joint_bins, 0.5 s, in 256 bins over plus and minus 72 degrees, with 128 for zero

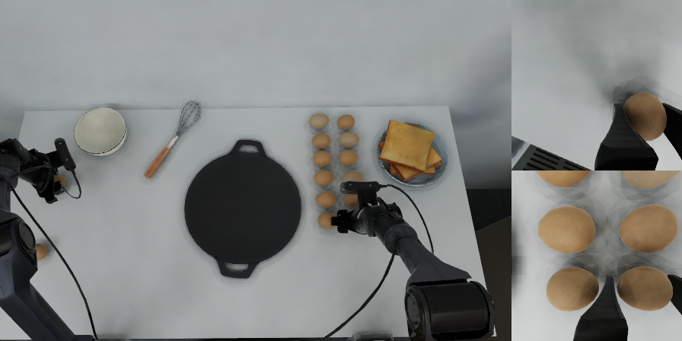R joints 3 98 -42 -2 24 6, 303 -287 18, 22 -1 -98, -2 -100 0, 59. L joints 24 128 -95 -3 56 87, 420 476 22, 8 3 -100, -89 -45 -8, 41. Camera 67 -48 985, 36 1 -93, -2 -100 -1

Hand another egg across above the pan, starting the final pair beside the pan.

131 113 121 132 146 131 148 126 116 130 125 135 125 91
